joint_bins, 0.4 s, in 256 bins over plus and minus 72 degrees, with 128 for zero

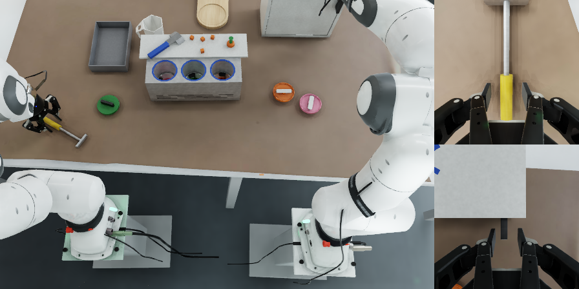R joints -3 15 0 -96 1 130 -5, 721 -423 231, 34 2 -94, 5 -100 0, 36. L joints -5 -25 37 -161 14 134 139, 285 572 20, -6 -12 -99, -89 45 -1, 48. Camera -187 -27 1094, 37 1 -93, 6 -100 1

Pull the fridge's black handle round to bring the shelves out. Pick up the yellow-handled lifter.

128 128 128 128 128 128 128 106 128 128 128 128 128 128 128 141
